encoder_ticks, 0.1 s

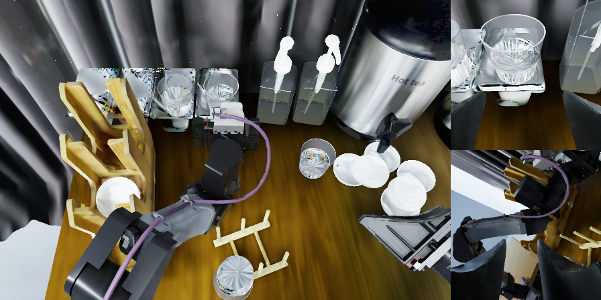R joints -32 28 21 22 -69 75, 208 -203 300, 78 61 9, 37 -34 -86, 34. L joints -37 124 73 49 -30 -1, 521 -10 149, 99 -11 -3, -11 -99 0, 87. Camera 50 36 812, 51 -5 -86, -9 -100 0
1685,2366,2291,2301,1259,2898,34,1627,3462,2878,2607,1703,2033,87

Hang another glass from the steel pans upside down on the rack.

1685,2366,2291,2301,1259,2898,34,1634,3479,2901,2611,1693,2049,87
